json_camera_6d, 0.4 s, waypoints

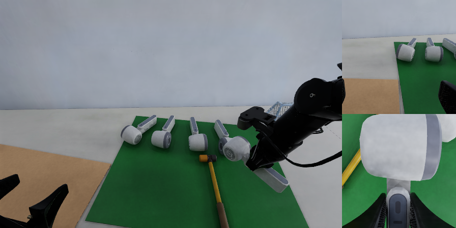R 219 126 450, -19 66 73, 80 -33 50, 21. L -252 137 318, 19 -34 92, 98 13 -15, 100. Camera 470, 2 -81 -59
{"right": {"position": [0.219, 0.126, 0.450], "rotation": [-0.571, -0.679, 0.462, 0.799, -0.329, 0.503], "gripper": 0.021}, "left": {"position": [-0.252, 0.137, 0.318], "rotation": [0.064, -0.932, -0.356, 0.980, 0.125, -0.152], "gripper": 0.100}}

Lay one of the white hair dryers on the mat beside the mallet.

{"right": {"position": [0.100, 0.119, 0.453], "rotation": [-0.881, -0.455, 0.130, 0.391, -0.545, 0.742], "gripper": 0.000}, "left": {"position": [-0.252, 0.137, 0.318], "rotation": [0.064, -0.932, -0.356, 0.980, 0.125, -0.152], "gripper": 0.100}}
